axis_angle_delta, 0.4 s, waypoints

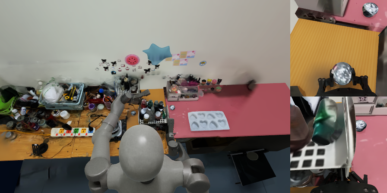R 394 -155 78, 87 4 -50, 5 -100 0, 3. L 596 -10 55, 23 -66 -71, -95 -32 -1, 36. Camera -87 -15 1191, 56 2 -83, 0 -100 -3

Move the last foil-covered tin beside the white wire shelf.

right position: 0.0 0.0 0.0; rotation: -0.68 0.72 -0.17 0.2; gripper: 0.0
left position: -0.3 5.5 -1.0; rotation: 0.00 -0.01 1.00 23.5; gripper: 3.1
